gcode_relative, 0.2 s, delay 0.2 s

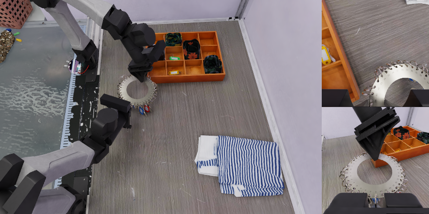R 195 17 75, 38 86 -35, 92 -40 0, 1. L 251 156 89, 39 -33 -86, -43 -89 15, 26. Camera 291 -361 832, 3 45 -89, 100 -7 0

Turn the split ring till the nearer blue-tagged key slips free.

T1 G91 G1 X-0.8 Y-2.1 Z-9.9 A1.9 B-0.3 C0.1 S0.0
T2 G91 G1 X1.0 Y0.1 Z1.2 A0.1 B-0.3 C-0.2 S0.0
